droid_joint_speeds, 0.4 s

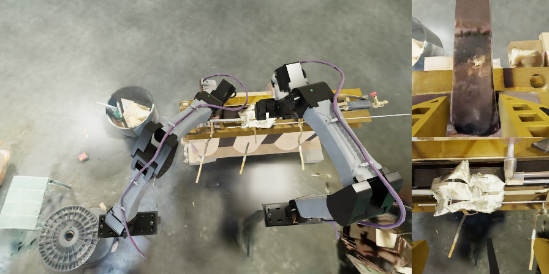R joints 12 89 80 -64 4 11, 333 -238 172, 30 0 -95, 1 -100 1, 92. L joints -42 140 113 -42 -27 -36, 456 -8 20, 54 13 -83, 3 -99 -13, 40. Camera 19 17 866, 32 -2 -95, -6 -100 0

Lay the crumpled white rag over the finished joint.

[0.00, 0.00, 0.00, 0.00, 0.00, 0.00, 0.00, 0.01, 0.06, 0.11, -0.11, 0.02, -0.01, 1.00]
